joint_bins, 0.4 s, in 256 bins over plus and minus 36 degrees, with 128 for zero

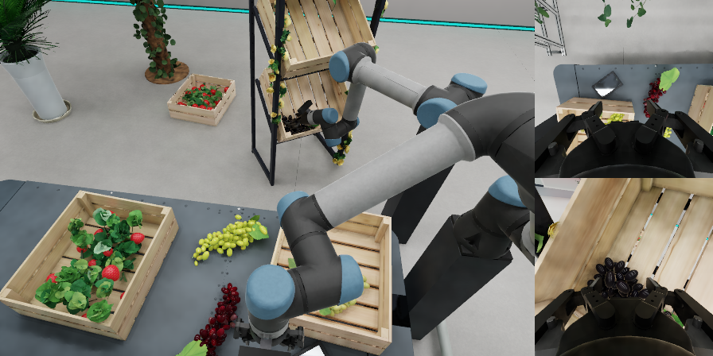R joints -221 1 87 -235 -86 -12, 629 -590 -6, 68 -49 -55, -51 -85 13, 85. L joints -156 -54 84 -120 -90 -67, 577 652 343, 0 0 -100, 100 2 0, 85. Camera 549 861 1123, 10 -66 -74, -99 -15 0

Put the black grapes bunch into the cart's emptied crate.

128 131 120 133 128 128 254 128 128 128 128 128 128 254
